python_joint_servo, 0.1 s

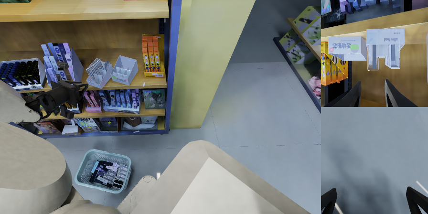R joints -15 -7 3 7 0 29 0, 473 -328 52, 77 -6 -63, 3 -99 13, 89. L joints 27 127 -100 -133 -92 46 17, 217 589 671, 86 27 -44, -29 96 0, 30. Torso joints -613. Base. Head 40 58. Camera 106 86 1156, 41 35 -84, 65 -76 0
right.servo_j([-0.264, -0.123, 0.055, 0.124, 0.003, 0.500, 0.008])
right.gripper.move(0.089)
left.servo_j([0.477, 2.218, -1.747, -2.317, -1.612, 0.801, 0.297])
left.gripper.move(0.030)
torso.move(-0.613)
base.move(0.000, 0.000, 0.000)
head.move(0.703, 1.016)

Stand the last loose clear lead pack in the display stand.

left.servo_j([0.494, 2.231, -1.768, -2.319, -1.619, 0.798, 0.281])
left.gripper.move(0.031)
